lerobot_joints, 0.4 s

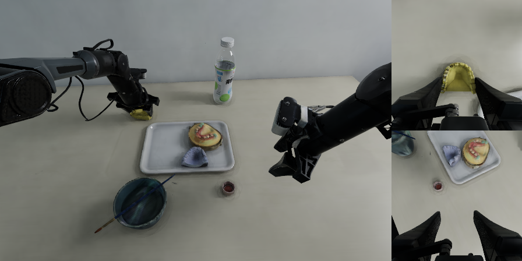R joints 3 86 -40 36 43 -87, 261 -201 100, 19 40 -89, 90 -43 0, 67. L joints -13 141 -112 -1 49 -2, 532 167 28, 31 -7 -95, -21 -98 0, 67. Camera -7 -18 464, 71 0 -71, -2 -100 -2
{"right_j1.pos": 2.9, "right_j2.pos": 86.1, "right_j3.pos": -39.5, "right_j4.pos": 35.6, "right_j5.pos": 42.6, "right_j6.pos": -86.6, "right_grip.pos": 67, "left_j1.pos": -13.3, "left_j2.pos": 141.2, "left_j3.pos": -111.5, "left_j4.pos": -1.2, "left_j5.pos": 49.0, "left_j6.pos": -1.8, "left_grip.pos": 67}

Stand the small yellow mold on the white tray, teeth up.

{"right_j1.pos": 2.9, "right_j2.pos": 86.1, "right_j3.pos": -39.5, "right_j4.pos": 35.6, "right_j5.pos": 42.6, "right_j6.pos": -86.6, "right_grip.pos": 66, "left_j1.pos": -13.3, "left_j2.pos": 138.5, "left_j3.pos": -115.5, "left_j4.pos": -0.6, "left_j5.pos": 55.8, "left_j6.pos": -2.1, "left_grip.pos": 55}
